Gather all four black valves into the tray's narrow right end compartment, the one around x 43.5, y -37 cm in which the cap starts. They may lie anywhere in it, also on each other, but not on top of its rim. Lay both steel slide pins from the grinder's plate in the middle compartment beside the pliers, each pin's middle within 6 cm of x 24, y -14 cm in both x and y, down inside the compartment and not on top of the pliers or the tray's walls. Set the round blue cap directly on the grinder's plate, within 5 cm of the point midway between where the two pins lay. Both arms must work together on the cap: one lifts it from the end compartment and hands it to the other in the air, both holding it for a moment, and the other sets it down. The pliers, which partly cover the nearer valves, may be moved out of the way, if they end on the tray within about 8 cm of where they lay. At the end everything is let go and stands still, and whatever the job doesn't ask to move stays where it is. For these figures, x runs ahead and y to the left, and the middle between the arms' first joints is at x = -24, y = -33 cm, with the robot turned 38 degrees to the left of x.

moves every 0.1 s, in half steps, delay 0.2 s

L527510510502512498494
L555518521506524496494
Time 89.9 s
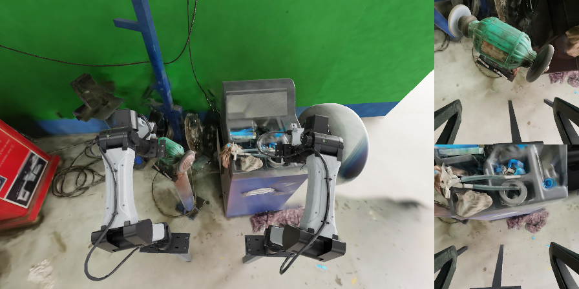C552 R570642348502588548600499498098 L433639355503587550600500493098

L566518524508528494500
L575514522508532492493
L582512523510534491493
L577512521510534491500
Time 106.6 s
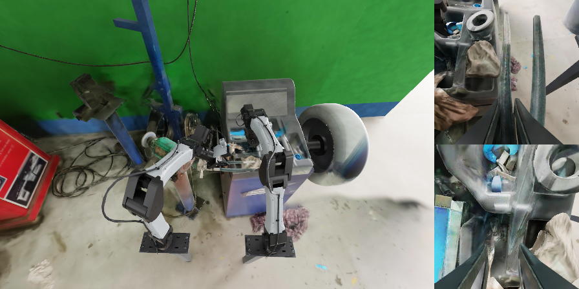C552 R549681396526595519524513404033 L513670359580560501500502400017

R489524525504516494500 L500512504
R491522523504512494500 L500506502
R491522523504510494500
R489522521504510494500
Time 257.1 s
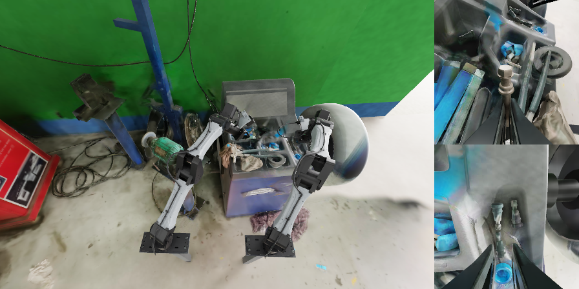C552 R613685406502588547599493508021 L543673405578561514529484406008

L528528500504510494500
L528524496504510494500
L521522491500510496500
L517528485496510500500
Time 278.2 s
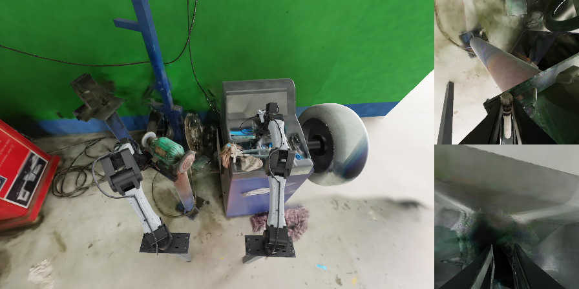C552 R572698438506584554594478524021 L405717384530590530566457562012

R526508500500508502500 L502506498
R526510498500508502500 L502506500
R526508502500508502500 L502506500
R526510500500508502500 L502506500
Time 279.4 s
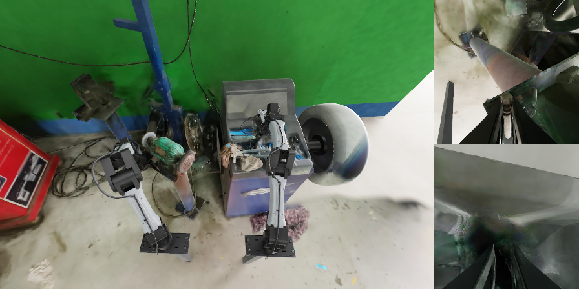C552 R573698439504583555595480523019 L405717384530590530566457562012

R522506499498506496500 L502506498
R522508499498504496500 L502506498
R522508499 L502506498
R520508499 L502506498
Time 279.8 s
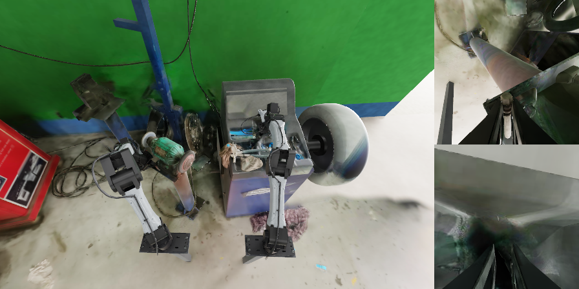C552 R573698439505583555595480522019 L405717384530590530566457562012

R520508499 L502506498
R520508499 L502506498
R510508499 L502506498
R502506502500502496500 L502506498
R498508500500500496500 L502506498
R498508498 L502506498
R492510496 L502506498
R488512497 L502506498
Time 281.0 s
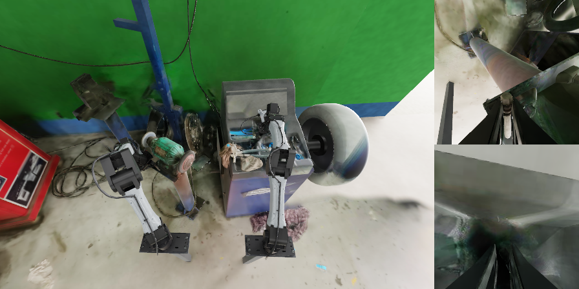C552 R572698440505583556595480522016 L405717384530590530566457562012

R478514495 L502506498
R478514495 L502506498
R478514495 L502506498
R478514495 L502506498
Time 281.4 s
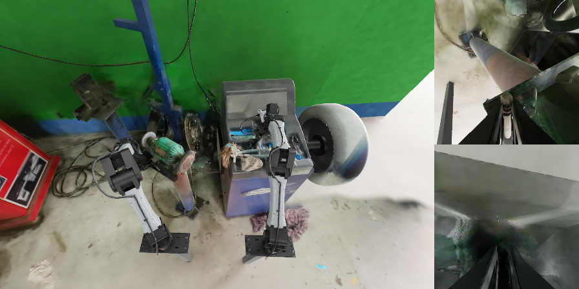C552 R573698440506582557595479521014 L405717384530590530566457562012

R478514495 L502506498
R478514495 L502506498
R478514495 L502506498
R478514495 L502506498
R478514495 L502506498
R478514495 L502506498
R478514495 L502506498
R478514495 L502506498
R478514497 L502506498
R490502499496500498511 L502506498
R504490502498500498511 L502506498
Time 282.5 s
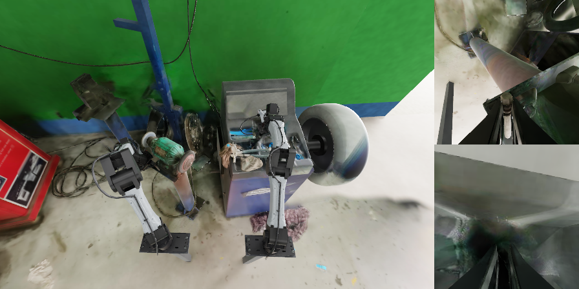C552 R573698440506582557595478521014 L405717384530590530566457562012

R504494502500500498508 L502506498
R504498506502502498500 L502506498
R508504502 L502506498
R512506503 L502506498
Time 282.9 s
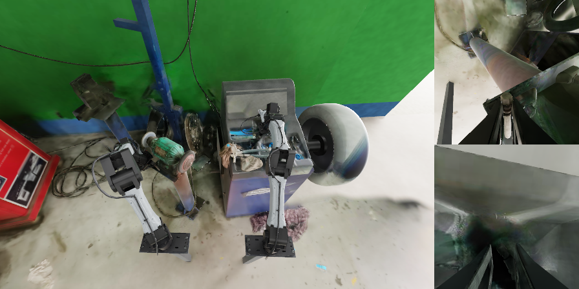C552 R573698439507584555595479521026 L405717384530590530566457562012

R516506505502504500500 L502506498
R520506507 L502506498
R525506509504504502495 L502506498
R527504510506504502495 L502506498
R525506511504506502500 L502506498
R522510507 L502506498
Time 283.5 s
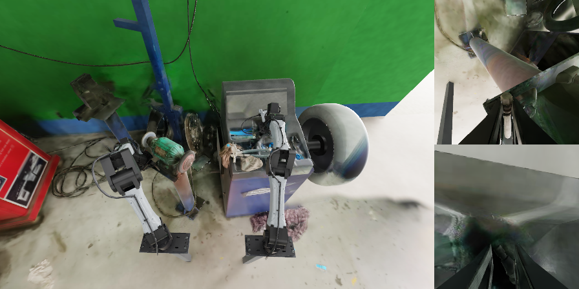C552 R574698439506583556596480520024 L405717384530590530566457562012

R520508507 L502506498
R518508507 L502506498
R518510505 L502506498
R516510505 L502506498
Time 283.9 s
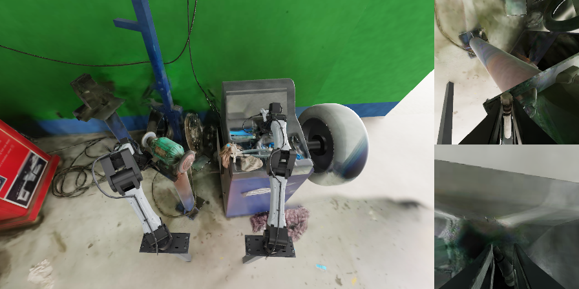C552 R575697440505582556596481519023 L405717384530590530566457562012

R516510505 L502506498
R516510505 L502506498
R516510505 L502506498
R514510503 L502506498
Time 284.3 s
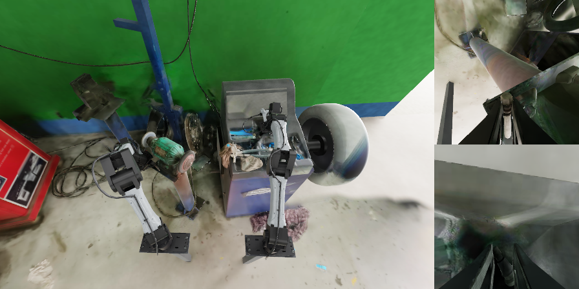C552 R575697440505582556596481519023 L405717384530590530566457562012

R514510503 L502506498
R512510503 L502506498
R512510503 L502506498
R512510501 L502506498
R510510501 L502506498
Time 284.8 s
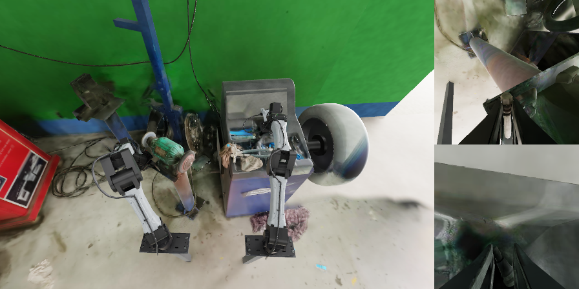C552 R576697440505582557596481519023 L405717384530590530566457562012

R510510501 L502506498
R510510501 L502506498
R510510501 L502506498
R510510501 L502506498
R510510501 L502506498
R510510501 L502506498
R510510501 L502506498
R506504502502502500509 L502506498
R502496502502502500509 L502506498
R498500500502502500514 L502506498
R494500500500502500509 L502506498
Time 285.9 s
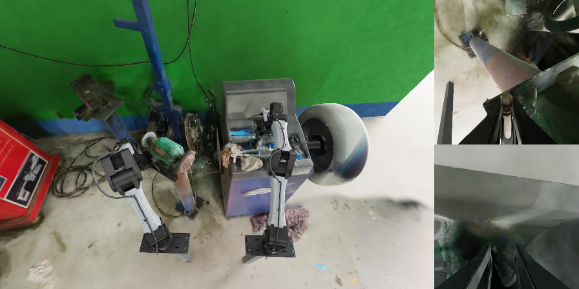C552 R577697441505582557596481518029 L405717384530590530566457562012

R490506499 L502506498
R486510499 L502506498
R486514499 L502506498
R486518499 L502506498
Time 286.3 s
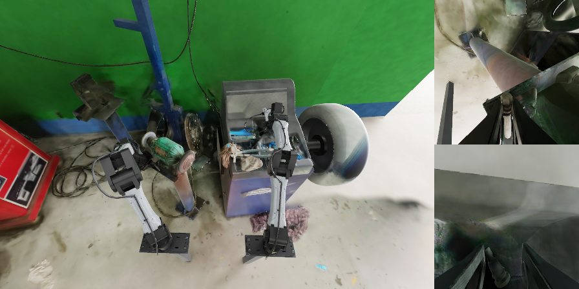C552 R578697441506581558597481517040 L405717384530590530566457562012

R486518497 L502506498
R486518497 L502506498
R486518497 L502506498
R484518497 L502506498
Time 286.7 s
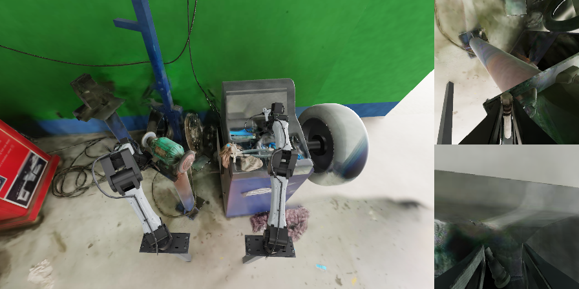C552 R578696441506581559597481516040 L405717384530590530566457562012

R486518497 L502506498
R486518497 L502506498
R486518497 L502506498
R484518497 L502506498
R484518497 L502506498
R486518497 L502506498
R486518497 L502506498
R484518497 L502506498
R484518497 L502506498
R492500498498498498500 L502506498
R500484500502498498500 L502506498
R494480498502500498500 L502506498
R488476497500504496500 L502506498
R482478495500506494492 L502506498
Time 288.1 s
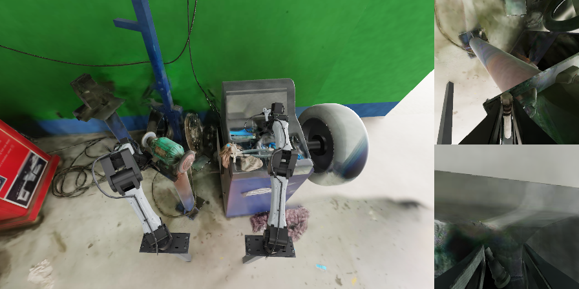C552 R578697441506581559597481516040 L405717384530590530566457562012

R476480497500508494492 L502506498
R470484496498506492495 L502506498
R468486496498506492494 L502506498
R464488498498504492495 L502506498
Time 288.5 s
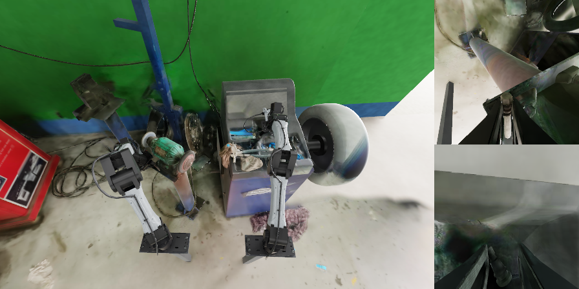C552 R578696441509581558597480513033 L405717384530590530566457562012

R458490499 L502506498
R460492500 L502506498
R460496498498498500500 L502506498
R458498499 L502506498
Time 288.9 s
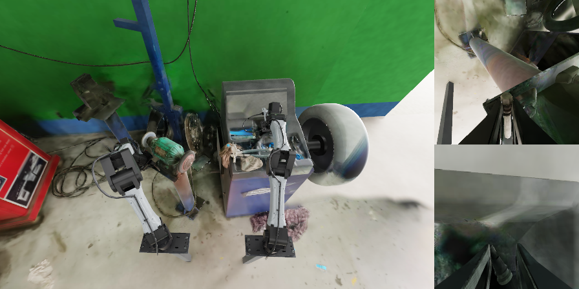C552 R579696440515581556597476509028 L405717384530590530566457562012

R460496498 L502506498
R460496498 L502506498
R458496499 L502506498
R458496499 L502506498
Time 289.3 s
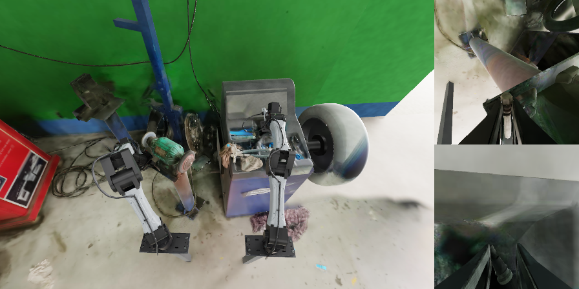C552 R579696440516581556597475508028 L405717384530590530566457562012

R460496498498494502500 L502506498
R466496500500494504500 L502506498
R470494502500494504500 L502506498
R476490501500494504500 L502506498
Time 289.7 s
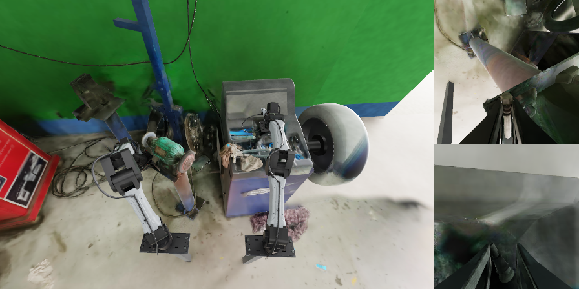C552 R578697440518582555596474507028 L405717384530590530566457562012

R488484503504496504500 L502506498
R494480508506496504500 L502506498
R494484504504496504500 L502506498
R496482502 L502506498
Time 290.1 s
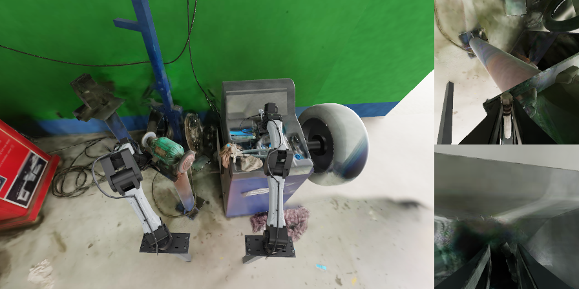C552 R575698439517583554596475509028 L405717384530590530566457562012

R496482502 L502506498
R494482502 L502506498
R494482502 L502506498
R494482502 L502506498
R494482502 L502506498
R496482502 L502506498
R498484504 L502506498
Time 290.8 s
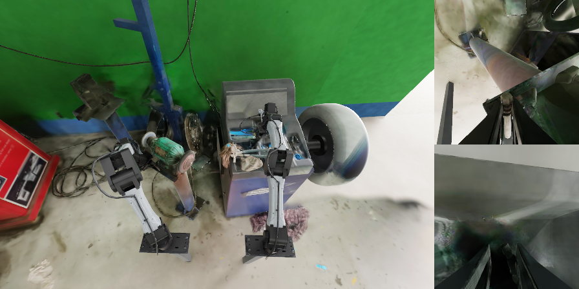C552 R575699440516583554596475510028 L405717384530590530566457562012

R500484504 L502506498
R500484504 L502506498
R502486506 L502506498
R502486506 L502506498
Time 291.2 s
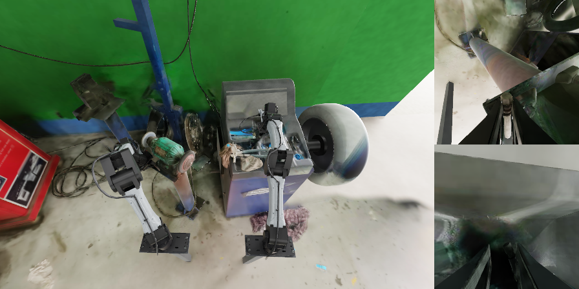C552 R574698439514583554597477511028 L405717384530590530565457562012

R508488506 L502502498
R514488505506498500500 L502500498
R516490505 L502498498
R518494501 L500494498
R518498495 L502496498
R512498495498500498500 L500496498
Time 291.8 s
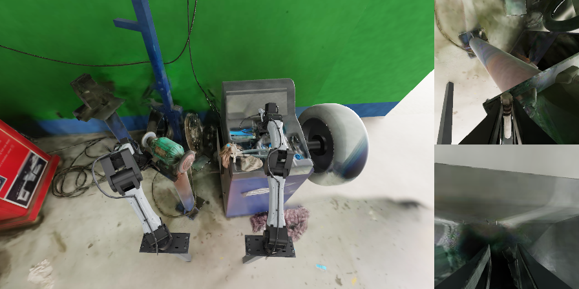C552 R574698440513582555597477511028 L405717384530590530565457562012

R510502493 L500496498
R510504495 L502494498
R510508499 L500496498
R510512497 L500496498
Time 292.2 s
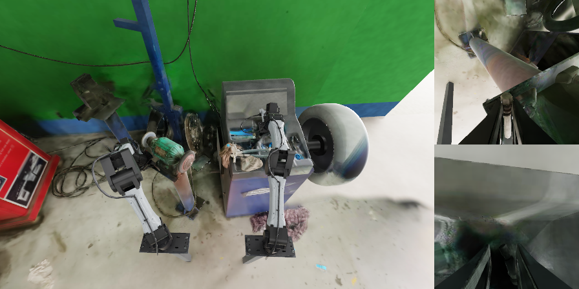C552 R575698440512583555597478512028 L405717384530590530565457562012

R510512495 L500494500
R510508495 L500494502
R510508493 L500494502
R510506493 L500494502
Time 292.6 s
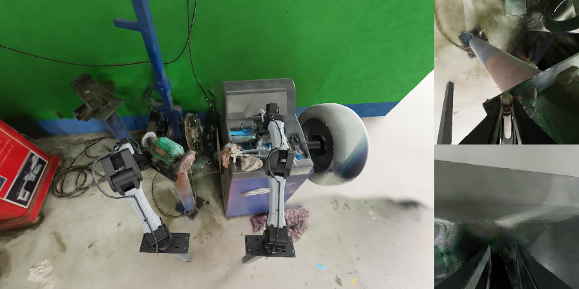C552 R575698440512582556597478512028 L405717384530590530566457562012

R510508493 L500494502
R510508493 L500494502
R510508493 L500494502
R508508496 L500494502
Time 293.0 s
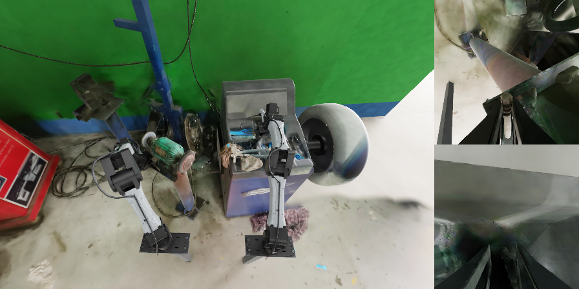C552 R575698440512582556597478512028 L405717384530590530566457562012

R508508496 L500494502
R508508496 L500494502
R508506496 L500494502
R508508496 L500494502
R508506498 L500494502
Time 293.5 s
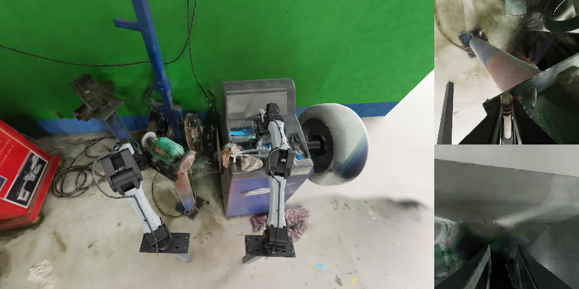C552 R575698440512582556597478513028 L405717384530590530566457562012

R508506498 L500494502
R506506498 L500494502
R506504500 L500494502
R508506500 L500494502
R506506500 L500494502
R506504500 L500494502
R506504500 L500494502
R506504500 L500494502
R506504500 L500494502
R506504500 L500494502
R506504502 L500494502
R504506500 L500494502
R504504500 L500494502
R502508498 L500494502
R502508498 L500494502
R502508498498502500494 L500494502
R504508496496502500494 L500494502
R504508496496502500493 L500494502
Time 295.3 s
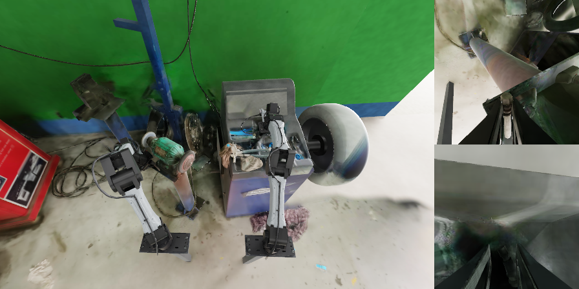C552 R575698440512582556597478513027 L405717384530590530566457562012

R504510500500502500495 L500494502
R498520500 L500494502
R494526496 L500494502
R493522490494500502500 L500494502
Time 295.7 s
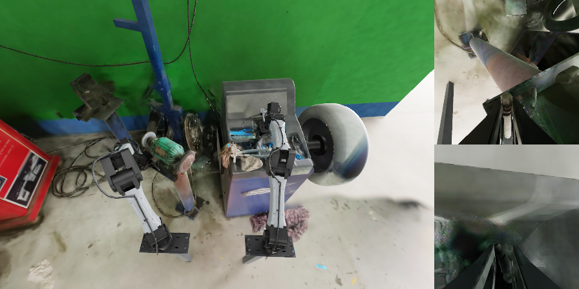C552 R577697440513582556596476512019 L405717384530590530566457562012

R493522490492500502500 L500494502
R493522490492500502500 L500494502
R494520492 L500494502
R494520494 L500494502
R494520492 L500494502
R494520494 L500494502
R494520494 L500494502
R494520494 L500494502
R494520496 L500494502
